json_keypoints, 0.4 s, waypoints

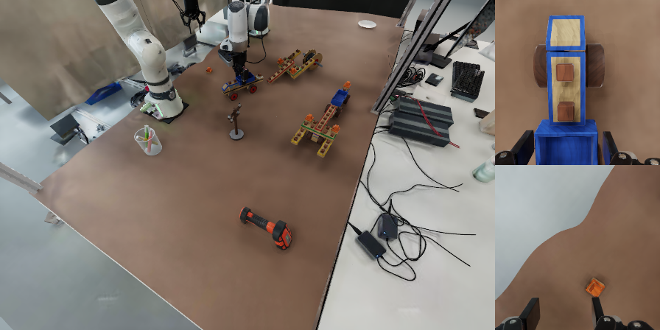R -105 -92 222, -1 -7 -100, 71 70 -6, 53. L 265 -208 86, -1 2 -100, -87 50 2, 67. Camera 821 -1087 765, -29 48 -83, 87 49 -2
{"right": {"points": [-102.8, -84.1, 341.5, -130.7, -117.7, 223.8, -78.3, -66.5, 219.7]}, "left": {"points": [265.6, -211.2, 206.1, 226.9, -186.9, 86.9, 302.5, -230.1, 85.4]}}

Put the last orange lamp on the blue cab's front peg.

{"right": {"points": [-78.7, -82.0, 285.5, -108.3, -114.7, 168.0, -45.5, -77.0, 164.6]}, "left": {"points": [266.3, -211.9, 213.2, 227.1, -187.4, 94.0, 303.5, -231.0, 92.4]}}
